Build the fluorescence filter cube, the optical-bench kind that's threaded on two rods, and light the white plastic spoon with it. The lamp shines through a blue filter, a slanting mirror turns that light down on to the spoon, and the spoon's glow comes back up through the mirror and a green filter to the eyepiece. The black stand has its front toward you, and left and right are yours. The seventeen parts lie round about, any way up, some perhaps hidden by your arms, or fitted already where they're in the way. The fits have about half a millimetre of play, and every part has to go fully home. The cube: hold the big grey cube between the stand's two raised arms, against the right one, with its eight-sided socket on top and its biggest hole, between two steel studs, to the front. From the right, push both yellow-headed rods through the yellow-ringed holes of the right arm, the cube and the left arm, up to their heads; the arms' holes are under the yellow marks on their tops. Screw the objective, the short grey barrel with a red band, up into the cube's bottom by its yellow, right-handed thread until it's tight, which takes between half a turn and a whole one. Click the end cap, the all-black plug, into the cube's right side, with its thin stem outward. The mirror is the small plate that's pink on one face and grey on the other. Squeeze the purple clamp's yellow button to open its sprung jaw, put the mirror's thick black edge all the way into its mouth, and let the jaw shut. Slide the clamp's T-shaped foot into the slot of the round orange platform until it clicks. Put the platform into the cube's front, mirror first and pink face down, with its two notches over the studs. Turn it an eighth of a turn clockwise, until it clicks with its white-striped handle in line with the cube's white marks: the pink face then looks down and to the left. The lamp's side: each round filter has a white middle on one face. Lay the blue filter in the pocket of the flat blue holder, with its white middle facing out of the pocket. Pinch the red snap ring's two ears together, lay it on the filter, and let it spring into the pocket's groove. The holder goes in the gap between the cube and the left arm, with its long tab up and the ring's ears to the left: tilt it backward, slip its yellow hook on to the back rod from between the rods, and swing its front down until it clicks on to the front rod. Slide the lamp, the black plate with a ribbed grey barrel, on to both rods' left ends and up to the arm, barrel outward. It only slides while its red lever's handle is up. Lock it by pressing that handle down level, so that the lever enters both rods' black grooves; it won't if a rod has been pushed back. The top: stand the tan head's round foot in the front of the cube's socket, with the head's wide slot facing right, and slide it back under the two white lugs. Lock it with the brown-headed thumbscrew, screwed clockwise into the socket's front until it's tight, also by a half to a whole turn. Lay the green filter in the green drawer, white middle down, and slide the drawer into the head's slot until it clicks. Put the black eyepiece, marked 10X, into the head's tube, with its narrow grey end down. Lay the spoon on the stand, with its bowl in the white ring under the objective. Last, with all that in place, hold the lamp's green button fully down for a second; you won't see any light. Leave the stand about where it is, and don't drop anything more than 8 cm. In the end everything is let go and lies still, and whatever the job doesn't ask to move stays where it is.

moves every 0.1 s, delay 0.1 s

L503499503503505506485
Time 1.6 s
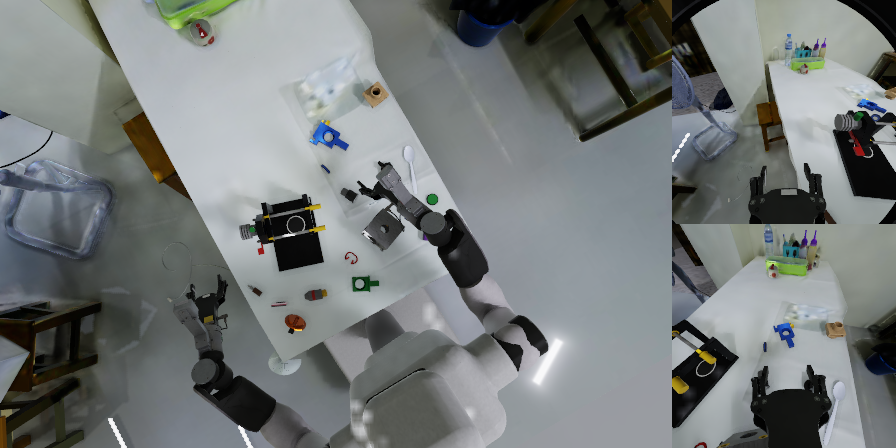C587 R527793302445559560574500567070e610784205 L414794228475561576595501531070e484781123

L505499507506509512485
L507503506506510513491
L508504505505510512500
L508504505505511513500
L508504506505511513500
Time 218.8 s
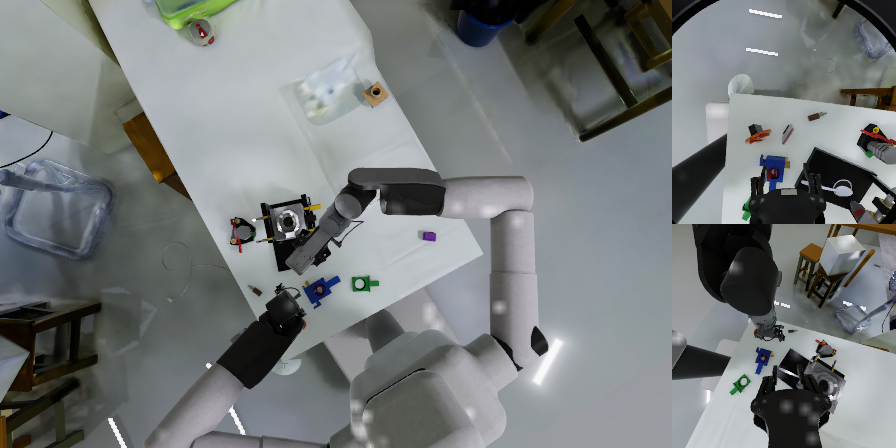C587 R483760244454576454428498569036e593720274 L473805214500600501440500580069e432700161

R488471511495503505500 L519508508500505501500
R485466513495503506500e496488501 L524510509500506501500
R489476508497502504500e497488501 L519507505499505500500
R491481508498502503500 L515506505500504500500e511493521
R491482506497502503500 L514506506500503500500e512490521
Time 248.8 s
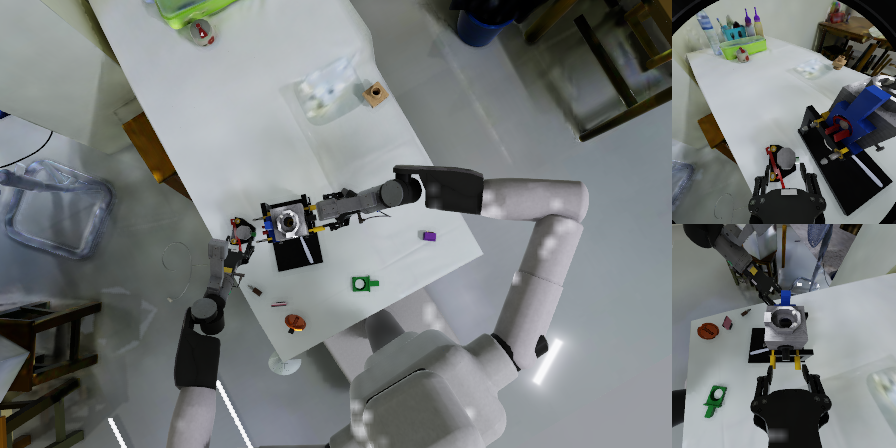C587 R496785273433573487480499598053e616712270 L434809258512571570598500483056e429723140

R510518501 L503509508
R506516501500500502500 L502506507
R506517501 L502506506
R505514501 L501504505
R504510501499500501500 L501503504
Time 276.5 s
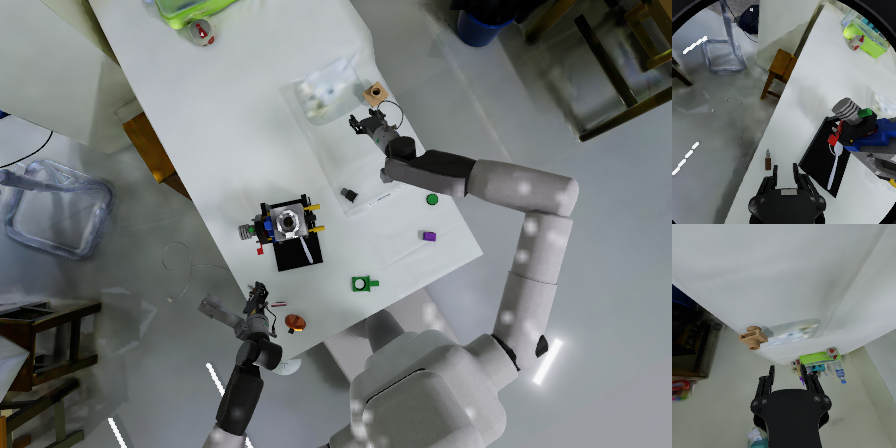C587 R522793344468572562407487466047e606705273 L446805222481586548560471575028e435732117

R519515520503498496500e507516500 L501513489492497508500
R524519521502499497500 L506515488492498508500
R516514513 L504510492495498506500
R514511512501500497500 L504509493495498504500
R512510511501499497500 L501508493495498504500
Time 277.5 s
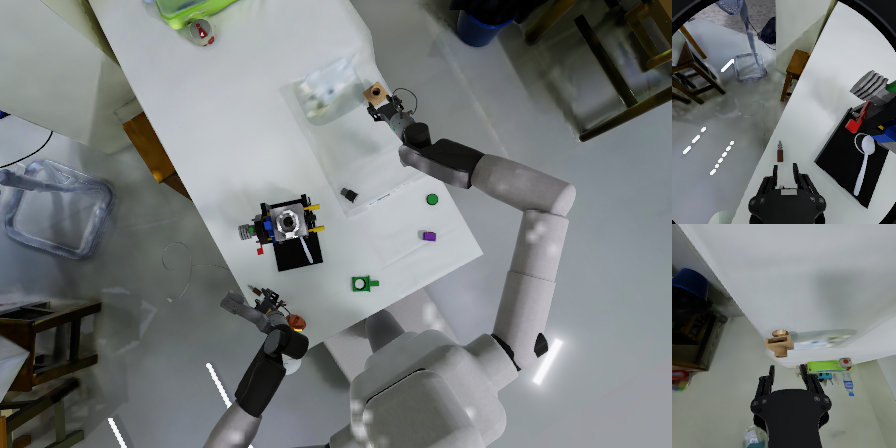C587 R535803356471571564408498461047e608713273 L449812216463587532558495581028e436742127

R504503504501500499500 L499505496497499502500e493491511
R504503504 L497503497498499503500
R504504504 L497502497498499503500
R502503504500499499500 L497502497
R501501502 L496500499
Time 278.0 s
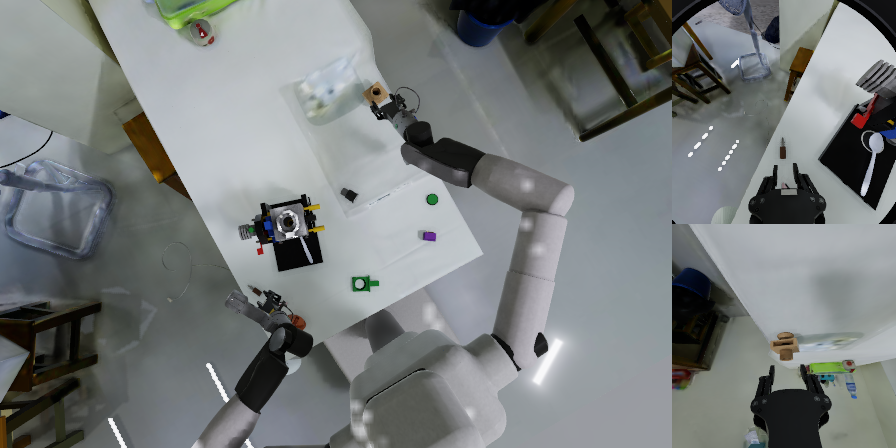C587 R538805358472571565408500461047e608714273 L449813214460587529557499582028e434738132

L497501498
L498501498
L498501498
L497501498
L497501498
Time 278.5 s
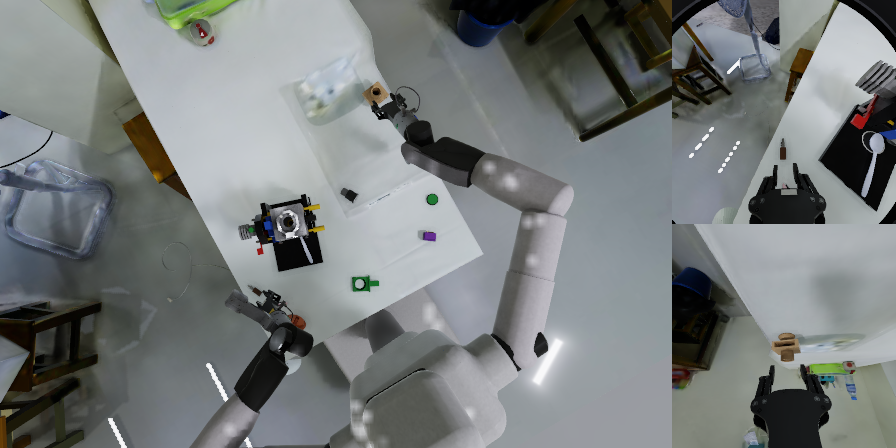C587 R538806358472571564408500460047e607714273 L449813214459587529557500582028e433737133

L498501498
L498501498
L498501498
L498501498
L497501498
L498501499
L498501499
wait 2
R496507508 L493510503
R493513514500501500500 L489517506
R493517512 L490519504499501501500
R494515509500501500500 L493516503
R496511506 L495511502
R497509505 L496509502
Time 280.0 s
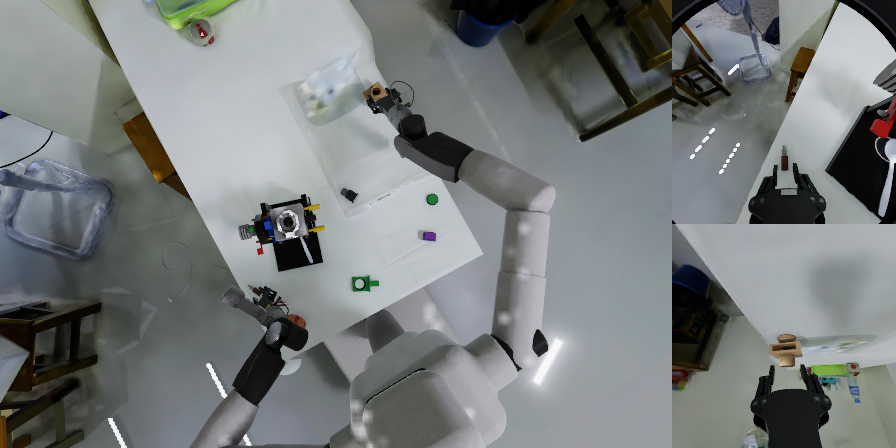C587 R535810364473571565408500461047e600718274 L445820217459586529558500582028e433739134

R498508505 L496508502e498496504
R498508504 L497508501e498495504
R498508503 L496506502
R498508503 L497506502
R499508503 L497506502
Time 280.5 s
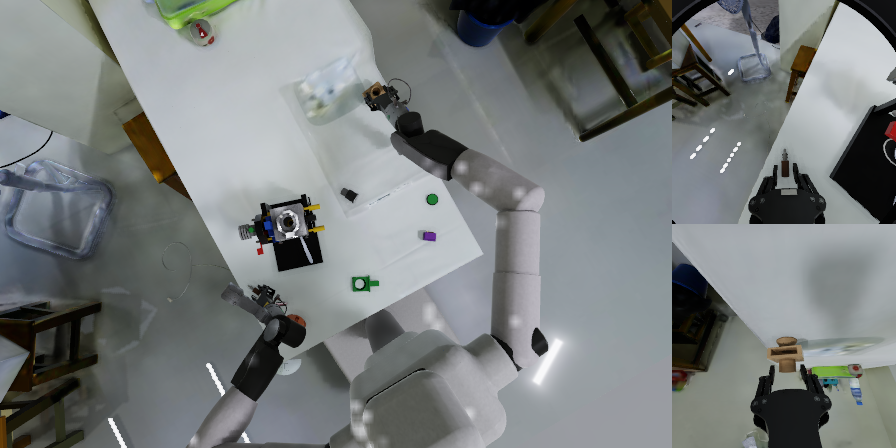C587 R534813367473571565408500461047e596721274 L443824218459586529558500582028e433738136

R499506502 L497506501
R499504500499501500460 L499504500500500500472
R500503499499501500460 L500502500500500500472
R500502499500500500466 L500501500500500500484
R501502499500500500469 L500500500500500500487
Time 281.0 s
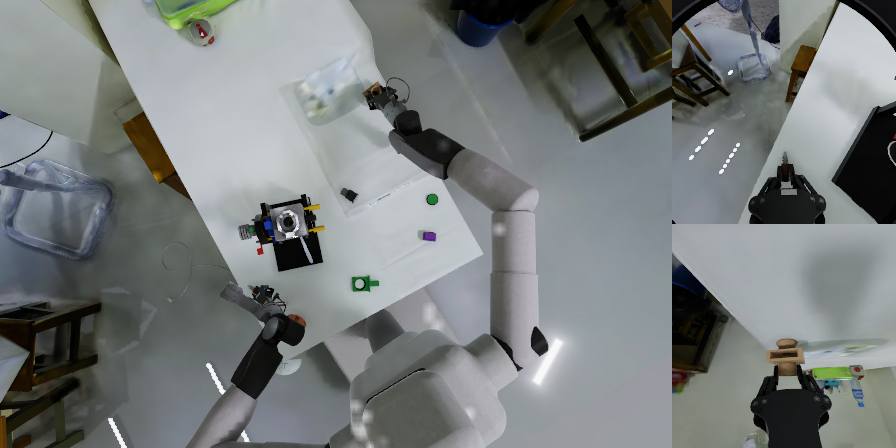C587 R533814368473571565408500462032e594722274 L442825218459586529558500582014e433739137

R501502499500500500469 L500500499500500500487
R501502499499500500469 L500501499500500500487
R501502499
R501502499
R501502499
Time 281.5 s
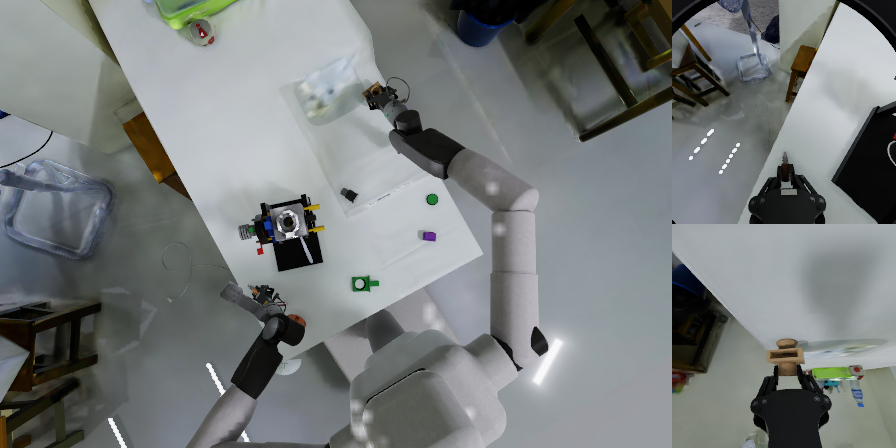C587 R533814368473571565408500461032e594722274 L442825218459586529558500582014e433739137

R501502499
R501502499
R501502499
R501502499
R501502499
R501502499
R499487497
R498472494500499500490
R495459496501498501490
R497469501
R492478491502495501490
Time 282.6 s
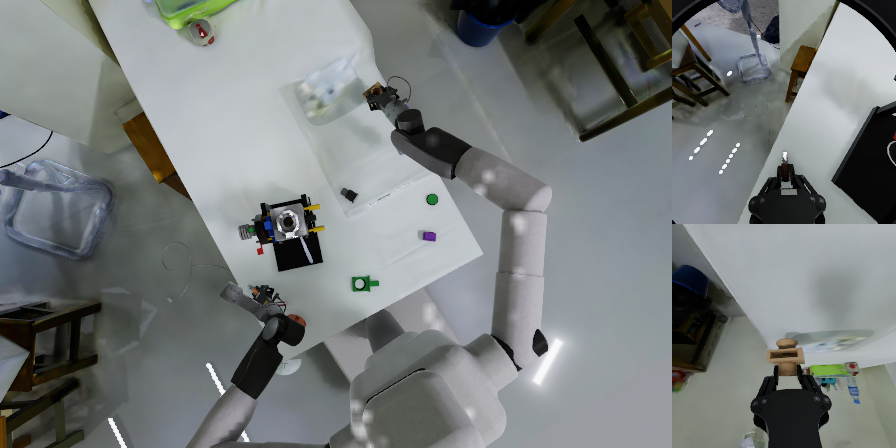C587 R533806365472572564408500460032e599716274 L442825218459586529558500582014e433739137

R488481478501491501490
R485477474501490501490 Le497494503
R490482485501494501490 Le497493504
R489482484501494501490
R488480478501491501490
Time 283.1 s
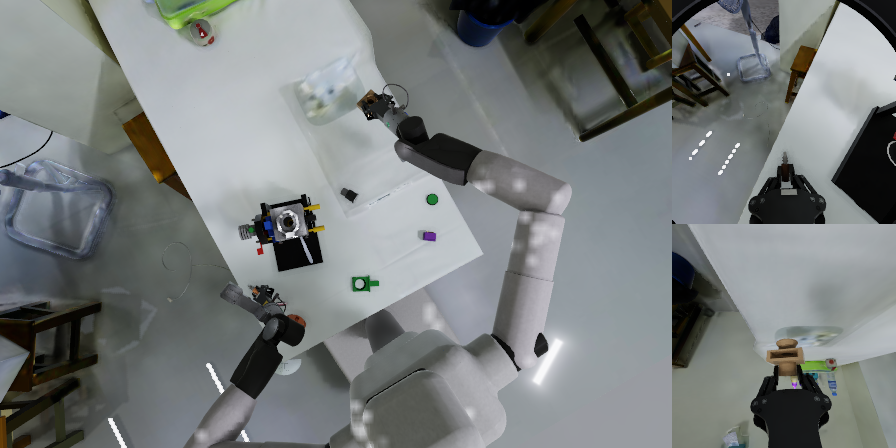C587 R528799355464572560414500449032e606710273 L442825218459586529558500582014e433737137

R484476473501490501490
R490482484501494501490
R489482484501493501490e512497497 L503487500500502500490
R488481478501491500490e514497496 L506475501500503500490
R483477472500490502490 L507466504501504500490
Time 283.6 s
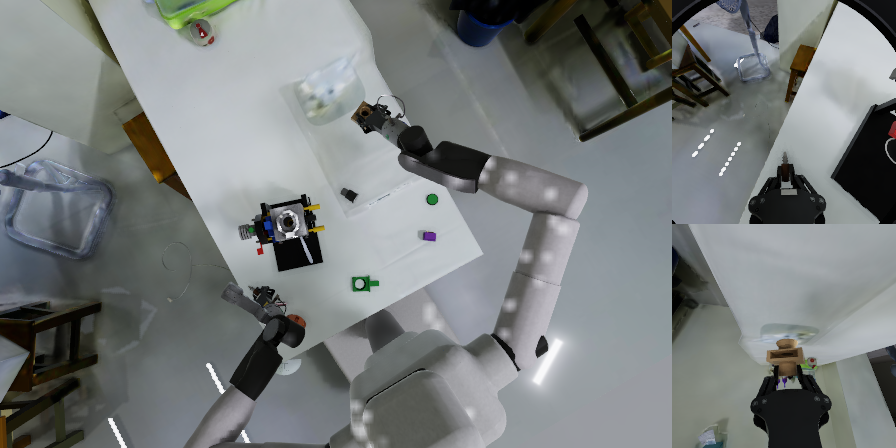C587 R522792344457572554423501437032e612707271 L443823217459587529559501581014e432736137

R488482483501494502490 L504476505e496486501
R489481484501494501490 L511490506501506500490e497492505
R486479478501491501490 L520498507500511500490
R483476473501490502490 L527499508500513500490
R489482483501494501490 L518499506500508500490
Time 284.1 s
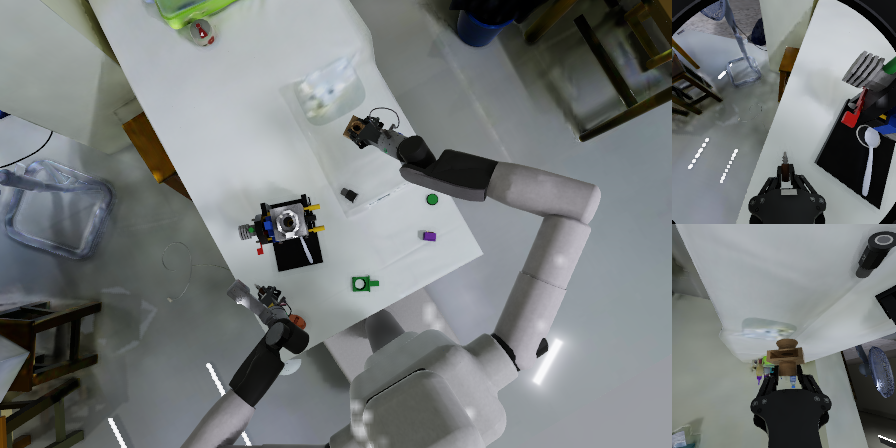C587 R516785331449572547433500426032e616704270 L450816220463587534568500573014e431733137

R488482483501493501490 L518499505500508500490
R486479478501491501490 L522499506501511500490
R483476472501490502490 L528500507501513500490
R488481483501493502490 L518500504500508500490
R489482483501493501490 L519500504500508499490
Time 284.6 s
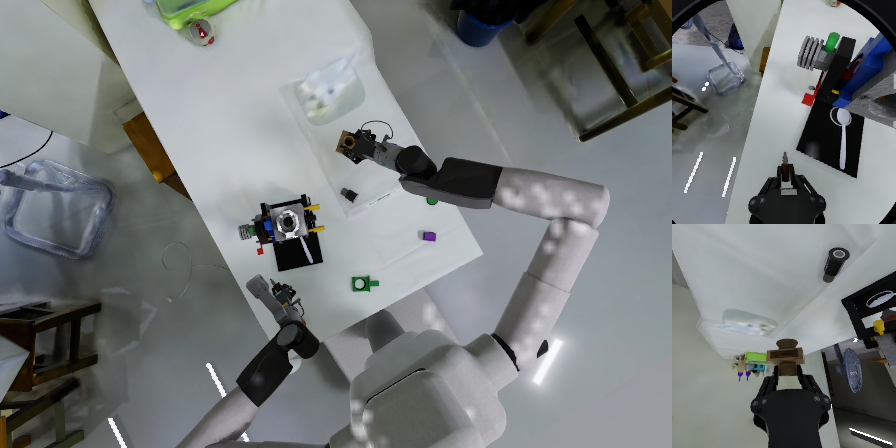C587 R510778320442572539444499417032e619701268 L460816222470586540580500560014e431734140

R487479478501492501490 L522500506500511500490
R483475472501490502490 L527500507500513500490
R489482483501493501490 L518499505500508500490
R489482483501493501490 L518499505501508500490
R486480477501491501490 L522499507501511500490e500498512
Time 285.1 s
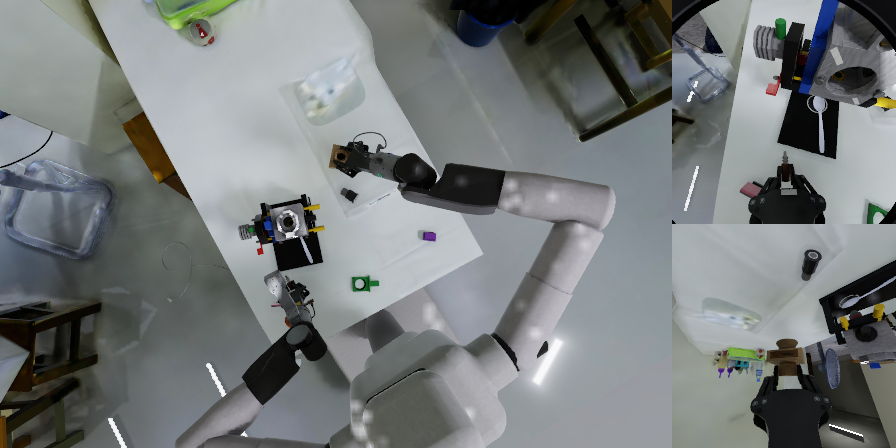C587 R506771309438572531455499411032e620699267 L470817224477587544589500546014e432735143

R482476471502489501490 L527500507500513500490e500498515
R488482482502493501490 L516498506500509501490
R488482482501493502490 L517498505500508500490
R486481476501491501490 L522499506501511500490
R482477470501490501490 L527499507501513500490
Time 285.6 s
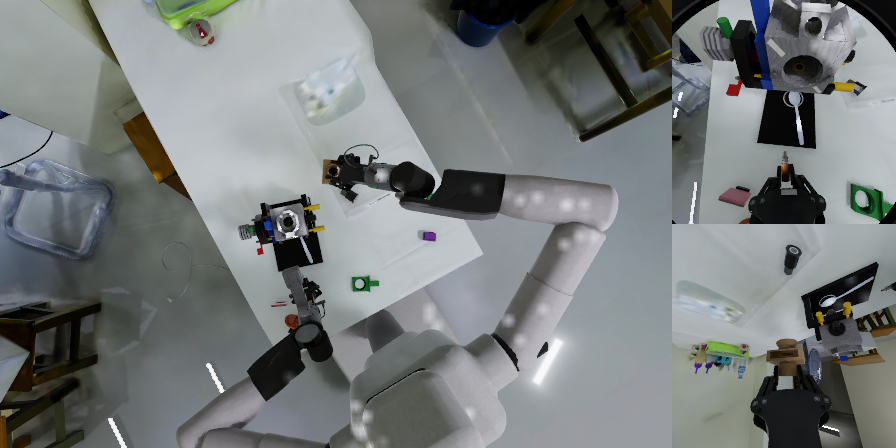C587 R500764298434572521468499405032e619696267 L480817226485587548596500530014e432735148

R487483481501493501490 L517500504500508500490
R485486482501494501490e494499502 L518499506500508500490
R481487477501493501490e489499504 L522499507500511500490
R476487470501492501490 L526499508501513500490
R485493480500495501490 L515499505501508501490
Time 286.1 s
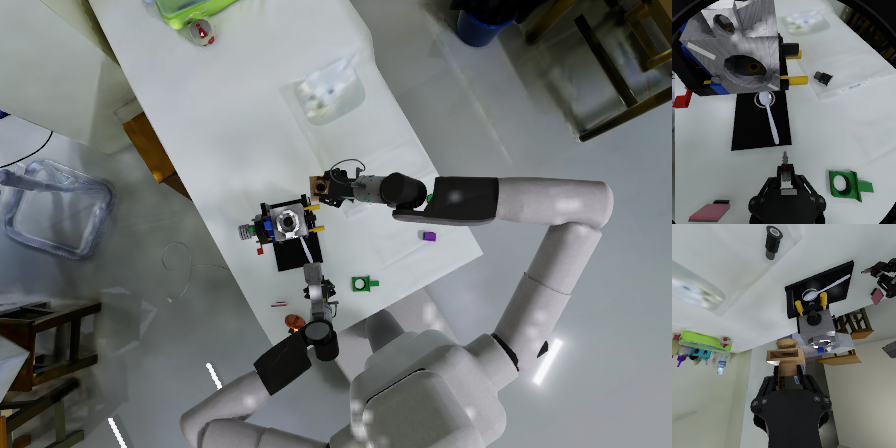C587 R492758286431571513481499402032e615694268 L492818229495587550599500511014e433737154

R482496482501496501490 L516501505500508500490
R476497479501495501490 L521502507500511500490
R473497475500494501490 L523502507501511501490
R481497484500497500490 L515501505501507501490
R484498488501498500490 L507505502500503500490
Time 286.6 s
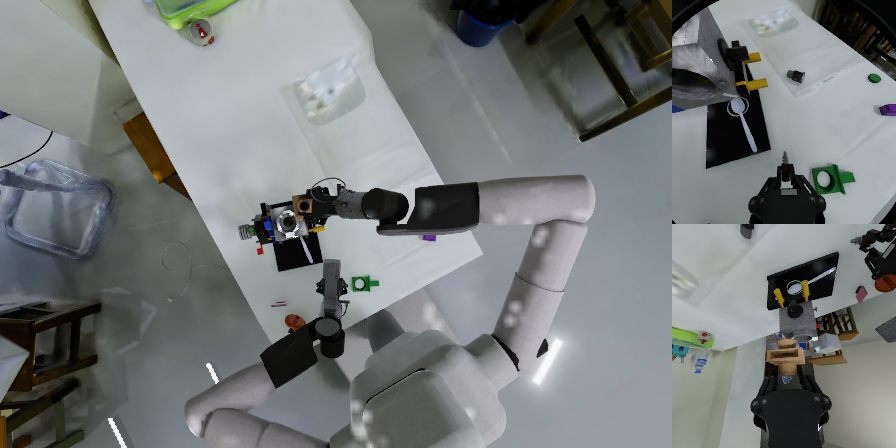C587 R482757275430571507489499401032e606692270 L502819231503586550600500494014e435738159

R484498488501498501490 L501508502
R485498488500498501490 L500509501
R487498491500498501490 L501507501e502507497
R489497493 L501505501e502506496
R491498494 L500504501
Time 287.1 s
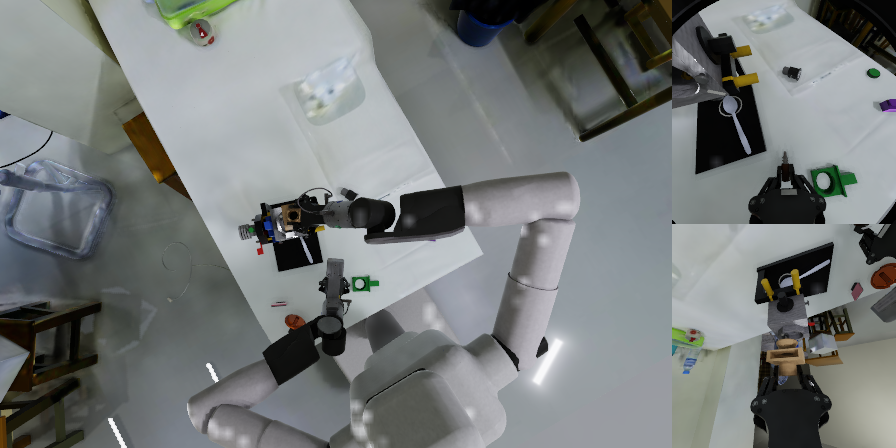C587 R476757270430571505492499400032e600691270 L503823231504587550600500493014e436740160

R492497495501499501490 L499503502
R493497496 L500503502
R493497496501499501490 L500503501
R493498496 L501503501
R494497497
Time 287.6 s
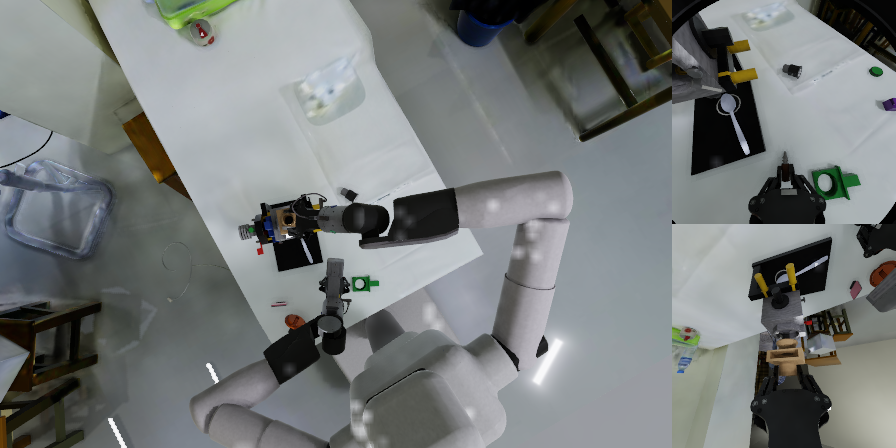C587 R473758267430571504493500400032e597691271 L503825231504587550600500493014e436741160

R496497499
R497497500
R498497501
R498497501
R498497501
R498497500
R498497500
R499497500
R499497500
R499497500
R499497500
R499497500
R499498501
hold
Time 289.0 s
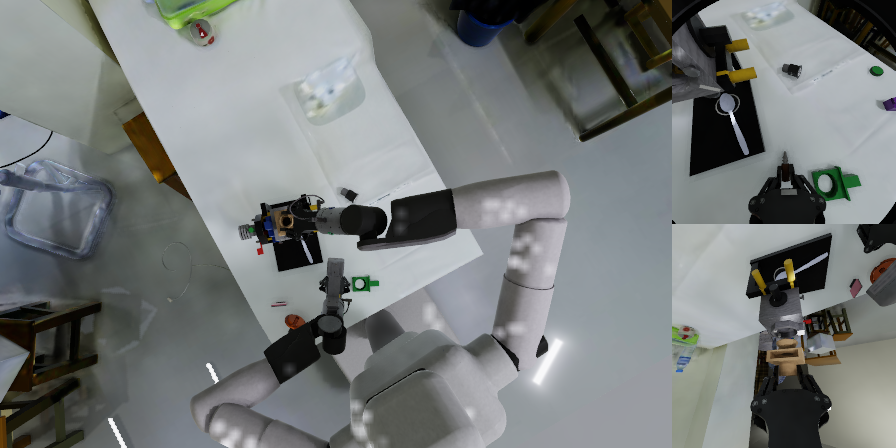C587 R472757266430571504493500400032e596691271 L503825231504587550600500493014e437742160

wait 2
R499502500
R499505500
R499509499
R500511499
R500511499
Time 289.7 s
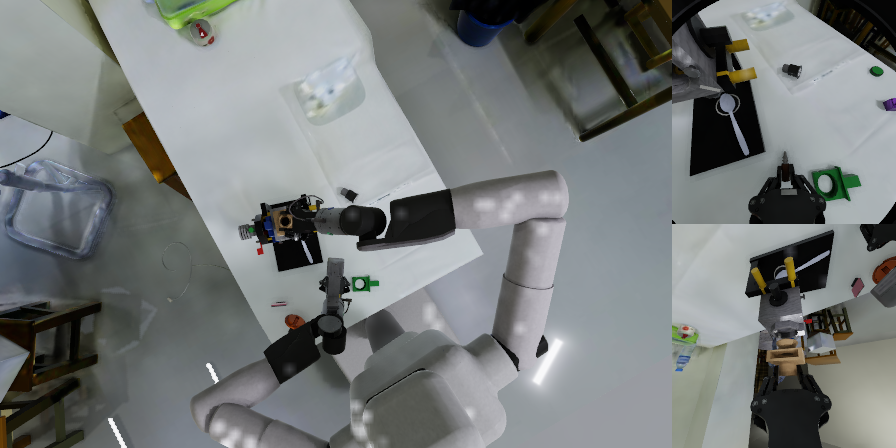C587 R471758266429570505493500400032e595691271 L503825231504587550600500493014e437742160

R500510499
R500510499
R500510499
R500511499
R500510499
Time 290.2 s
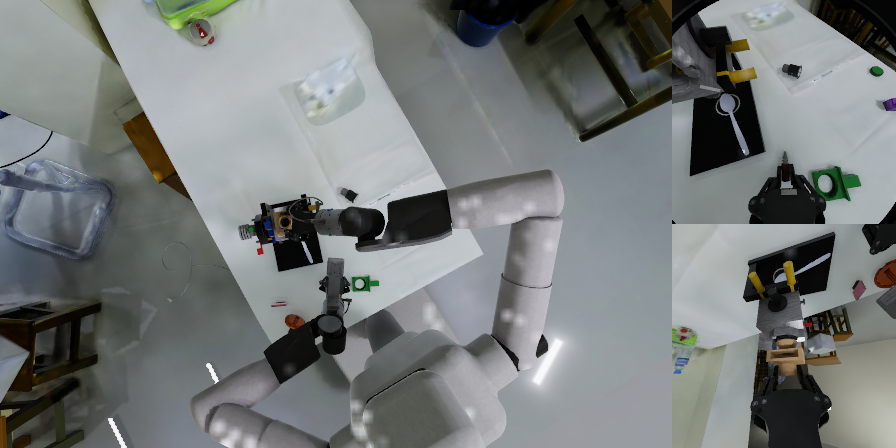C587 R471762266429570505493500400032e594693271 L503825231504587550600500493014e437742160

R500510500
R500510500
R501512500
R500500500500500500490
R500500500
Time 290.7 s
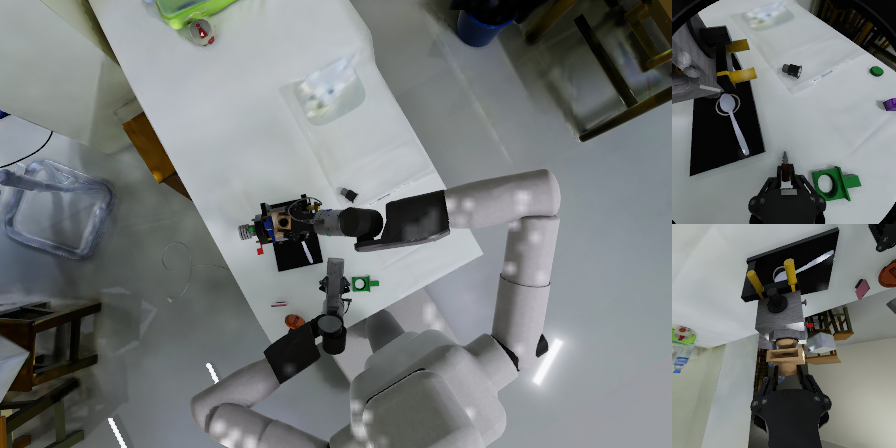C587 R470763266428569505493500400032e593694272 L503825231504587550600500493014e437742160

hold
hold
R502502499
R504502499500500498490
R504504499
R504507499
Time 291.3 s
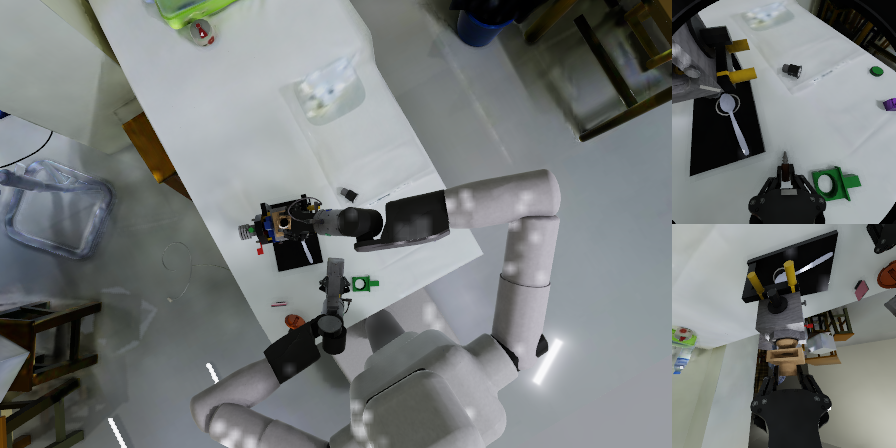C587 R470763266429570505493500400032e593694272 L503825232504587550600500493014e437742160

R503509499
R503512499
R500500500500500500490
R500500500
hold
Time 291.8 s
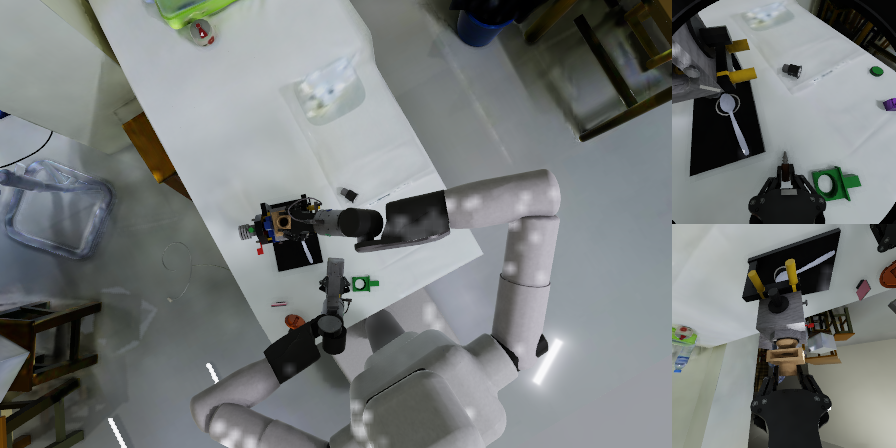C587 R470763266428569506493501400032e593694272 L503825232504587550600500493014e437742160

hold
R503501498
R505502498499500497490
R504502499
R502502500
R502501500
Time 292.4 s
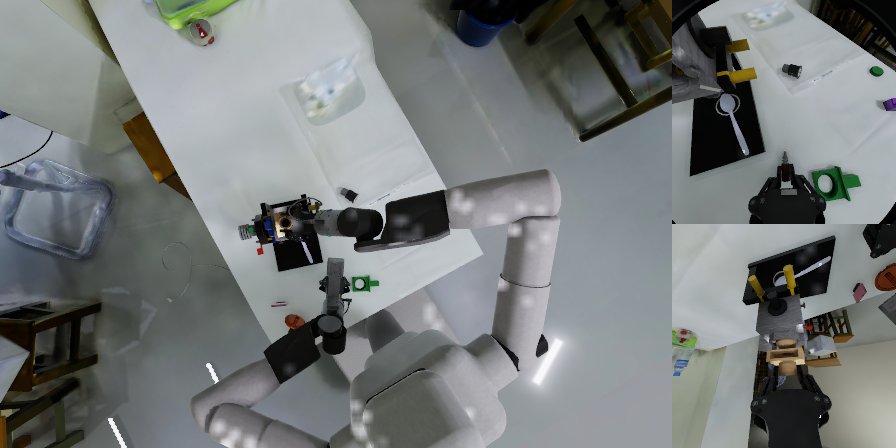C587 R471764266430571505493500400032e593693272 L503825232504587550600500493014e437742160

R502502500
R502504500
R502505499
R502506499
R501507499
R501507499
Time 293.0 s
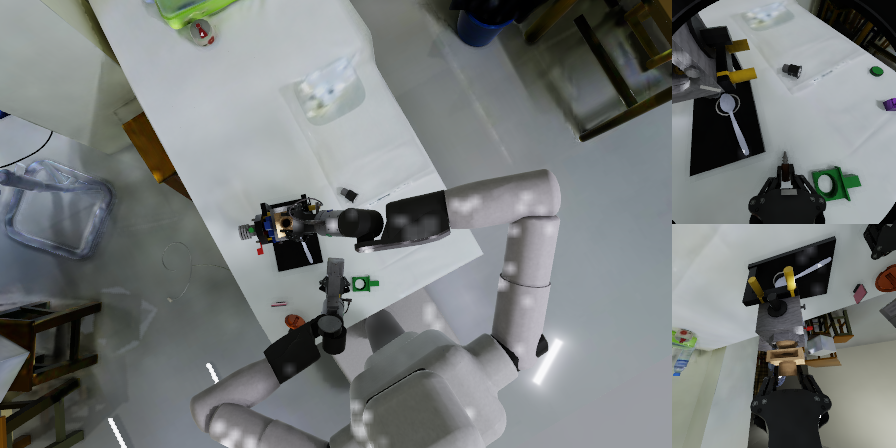C587 R471765266430571505493500400032e593694272 L503825232504587550600500493014e437742160

R500507499
R500507499
R500507500
R501505500
R501505500
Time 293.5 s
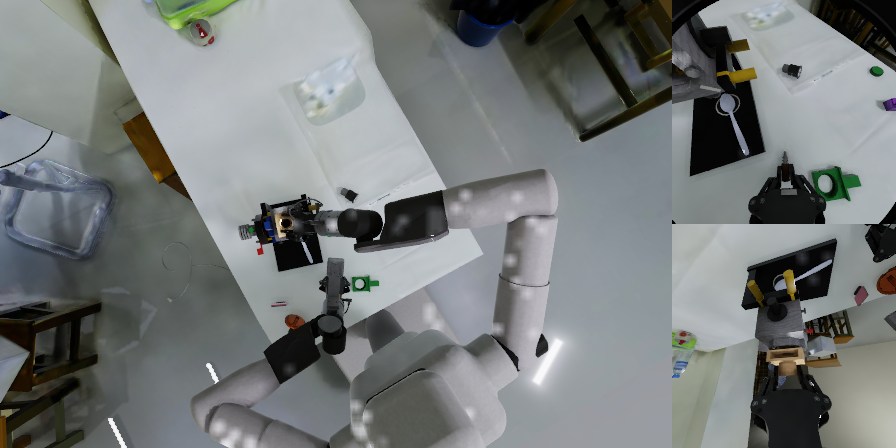C587 R471767266430571505493501400032e593694272 L503825232504587550600500493014e437742160

R501504500
R502504499
R502503499
R502503500
R500500500
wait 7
R500500502
R499500505
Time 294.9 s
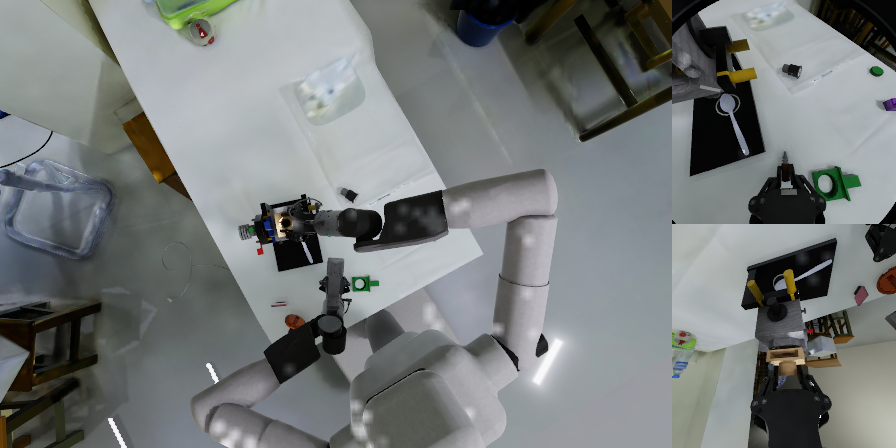C587 R471767266430571505493500400032e593694272 L503825232504587550600500493014e437742160

R499500507
R499500508
R500500505
R500500503
R500500502
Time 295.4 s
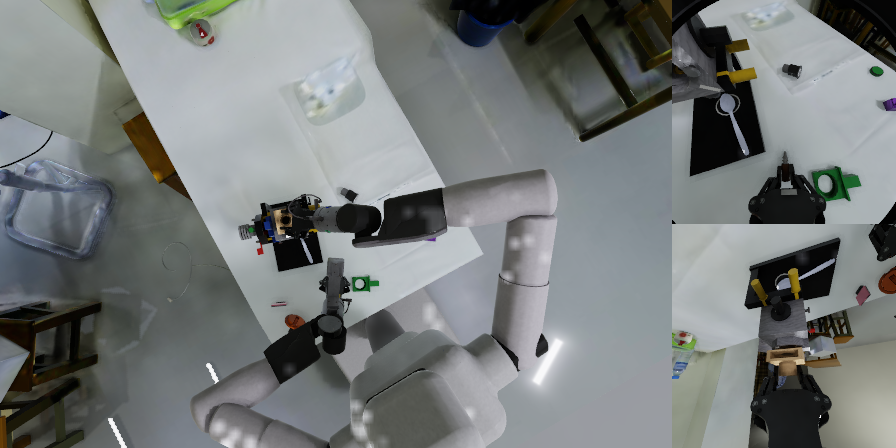C587 R471767268430571504494500400032e593694272 L503825232504587550600500493014e436742160

R500500502
R500500502
R500500502
R500500502
R500500502
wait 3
R500500501500501501514 L500500500500501500514
R500500501500501501510 L500500500500501500514
R500500501500500500508 L499500499500500500511
R500501498
R501501497
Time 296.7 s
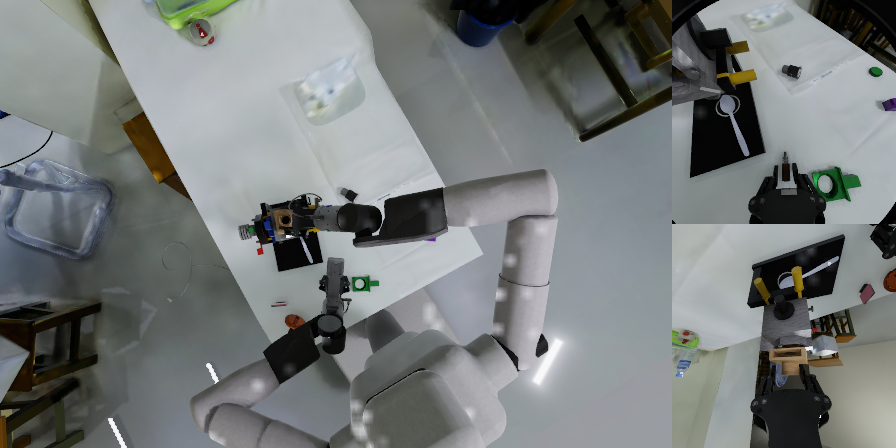C587 R470766269429571506493501400041e594694272 L503825232504586550600500492026e436741159

R501501497
R501501497
R501501497
R501501497
R517485495499501499500 L497486495502499496500
R532468494498502499500 L494472491504497492500
R525468493497509498500 L489474494506495488500
R514480490495515496500 L487483497507494485500
R509493484494514494500 L483489496507492485500
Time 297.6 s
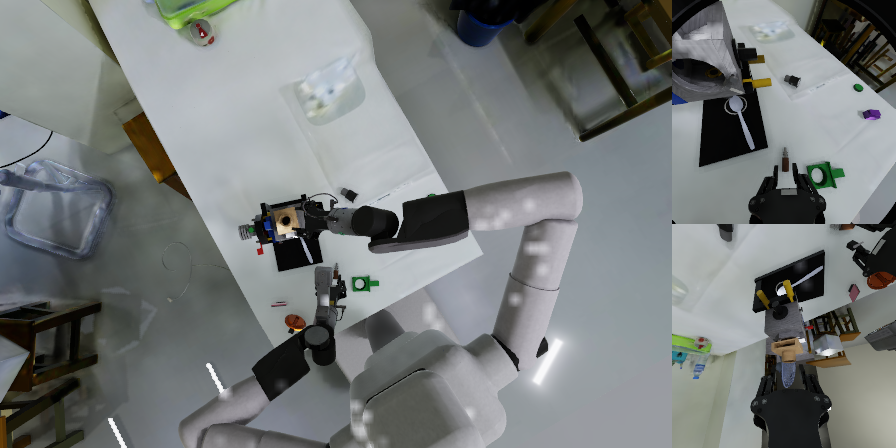C587 R480758267433574509482496402041e601691270 L501816229514582556599486496026e432736148

R508498484494514494500 L483489495507492485500
R507507485493515495487 L484490494507493484500
R507515485493515494487 L483491494507493484500e504489458
R509520484493515493492 L482493494506493485500
R509522484493515493500 L482492495506492485500
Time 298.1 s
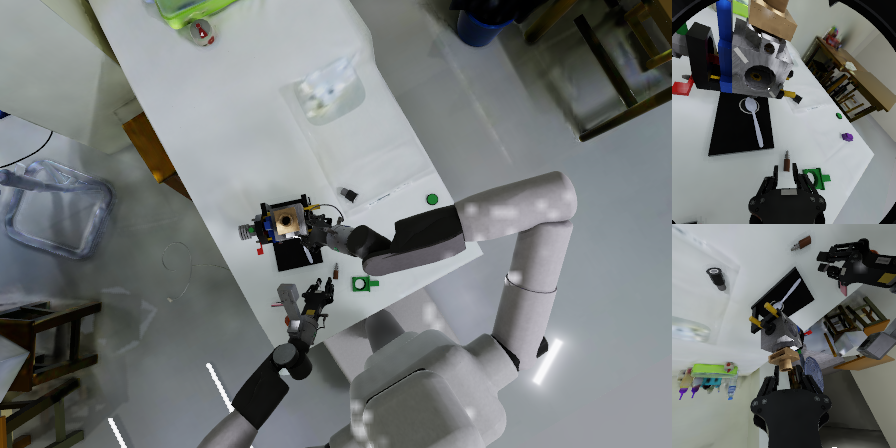C587 R485761261446582517453487413029e596687269 L495810227529566569590457503026e432729127

R509524484493515494500 L483491495506492485500
R509524484493515494500 L483491495507493485500
R510524483493515493500 L483492495507493485500
R510524484492515493500 L483493494506493484500
R509523484492515493500 L484493494506493484500
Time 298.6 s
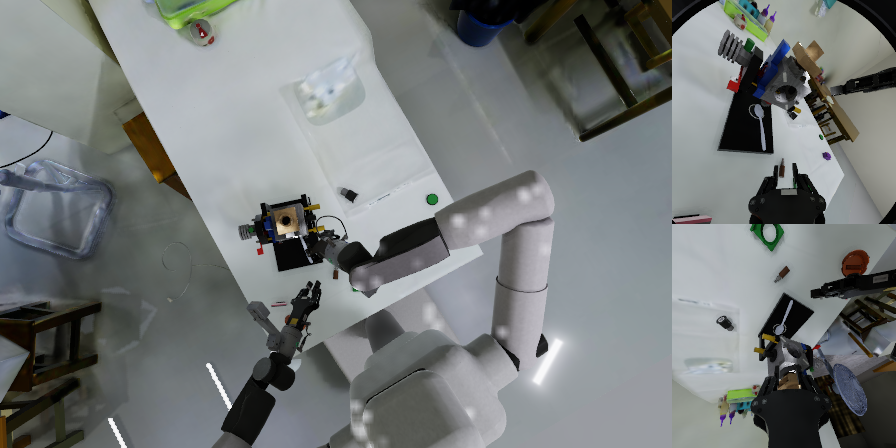C587 R490773254462590520428484433029e586688269 L488804226537546581573432506026e434724116

R509522485493516493500 L483493494506493485500
R508522484493516494500 L485493494506493485500
R508523484492516494500 L484493495507493485500
R509523484492516494500 L485493494507494484500
R509522484492516494500e482503497 L485493494506494484500
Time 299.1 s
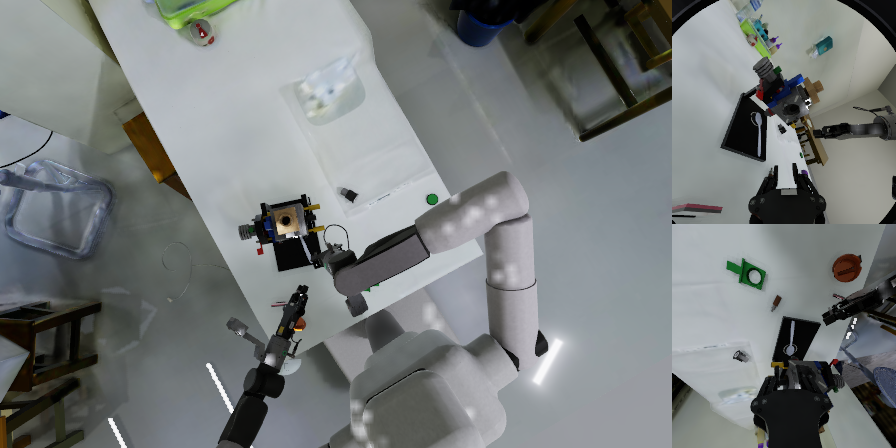C587 R496784247478596517409486460029e578692270 L480798224537524590549413503026e436723112

R509525484492515493500e482503496 L486492495506494484500
R508526488494515493500 L487492495507493484500
R508531487493515494500 L488494495506494486500
R509533487493513495500 L490495495505495488500
R507528489495510496500 L492496497504496490500
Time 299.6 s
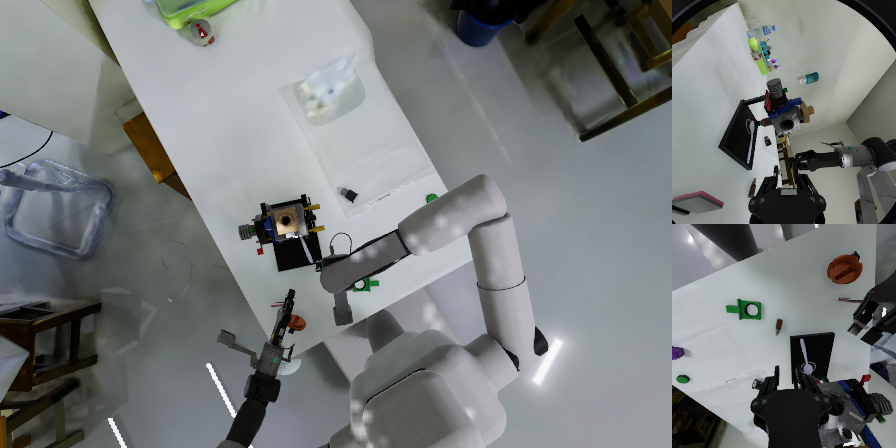C587 R500797241492599508401493488029e570697269 L473793221530502595523403495026e436726113

R505523491496508496500e489510498 L495497498503498492500
R503520492497506497500e490507498 L495497499502498494500e503506497
R503517496498505498500 L495498499502498495500e503506496
R503514495497504498500 L496498498502498496500
R502512496498504499500 L497499499501498497500
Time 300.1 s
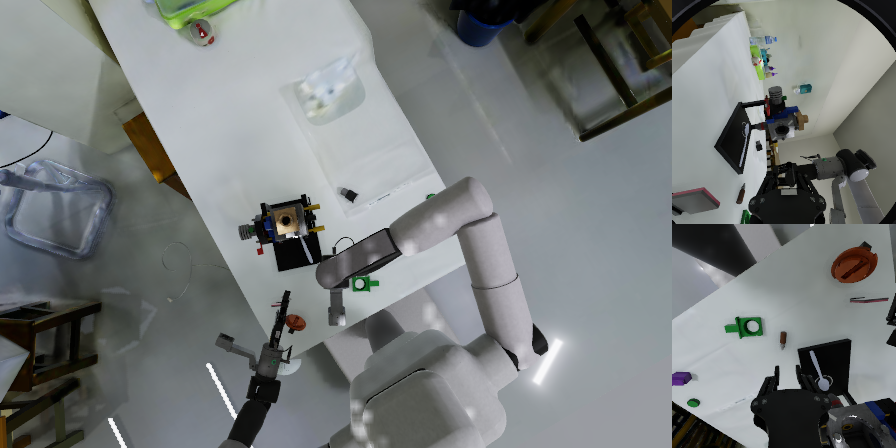C587 R503807238498600503400498501029e567703269 L470791220526494596512401491026e437728112

R501510496499503499500 L497498500501499497500
R502508496499502499500 L498498500502499497500
R501508496498502499500 L498498500502499498500
R501508496498502499500 L498499500501499498500
R501508497499502499500 L497499500501499498500
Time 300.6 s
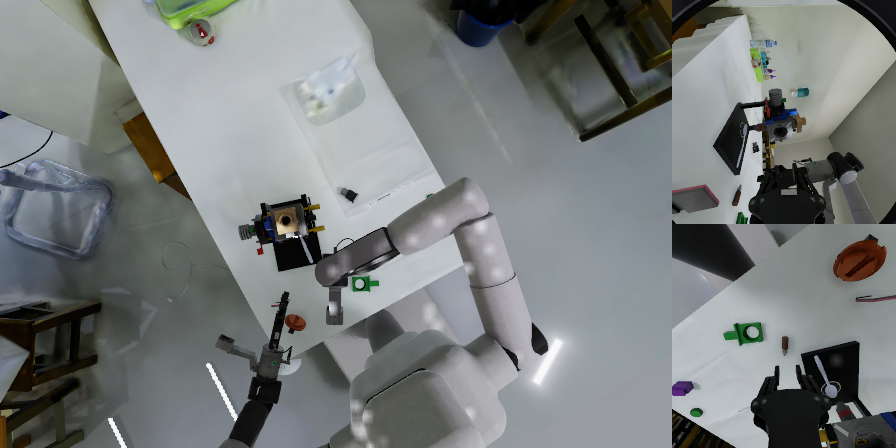C587 R503811237500600501400500506029e566706269 L469790220523491597507401489026e437729113

R500505497 L498499501
R500502498
hold
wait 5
R500512499
R501521500499501500500
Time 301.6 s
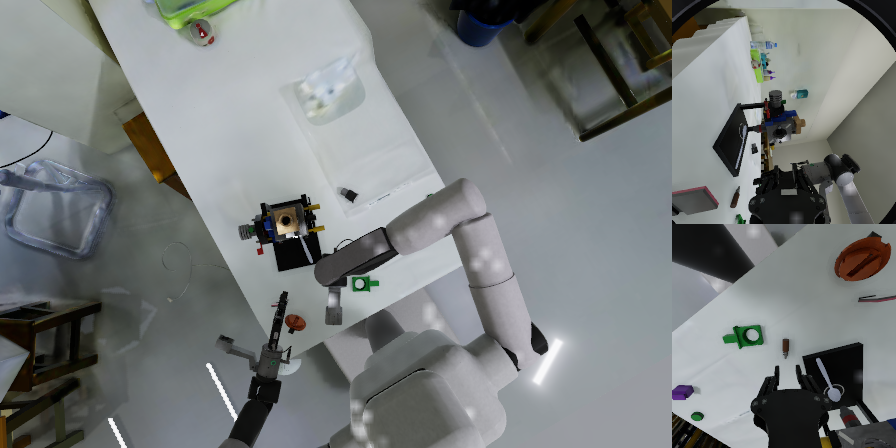C587 R503813236500600501400500507029e565708269 L469790220523490597506401488026e437729113

R503522500
R502518500
R501512499
R501510499
R500509500
